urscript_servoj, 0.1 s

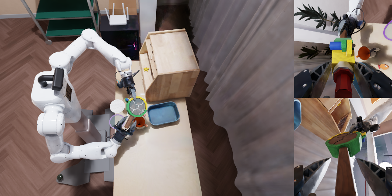R joints -104 -71 90 -95 -112 -9 -55, 414 -134 246, 64 62 45, -71 26 65, 70. L joints 11 -32 -2 -104 1 -27 -25, 447 3 289, 21 -87 -45, -26 40 -88, 49. Camera 472 -586 1431, 5 46 -89, 100 -9 1
servoj([-1.8146, -1.2423, 1.5736, -1.6549, -1.9624, -0.1609, -0.9588]) # right
rq_move(49) # right
servoj([0.1943, -0.5580, -0.0422, -1.8209, 0.0258, -0.4632, -0.4379]) # left
rq_move(110) # left

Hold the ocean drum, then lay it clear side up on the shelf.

servoj([-1.8885, -1.2064, 1.6120, -1.7944, -1.7206, -0.4777, -0.7289]) # right
rq_move(48) # right
rq_move(236) # left
